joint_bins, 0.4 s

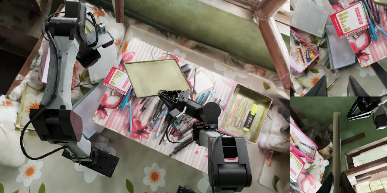R joints 23 120 41 78 -64 -60, 310 71 216, 4 100 0, 50 -2 87, 9. L joints 21 103 99 -84 4 49, 317 341 273, 6 -6 -100, -46 -89 3, 25. Camera 111 49 1126, 18 8 -98, 40 -92 0

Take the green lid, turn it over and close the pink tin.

78 101 122 130 115 255 0 181 105 109 129 147 152 67
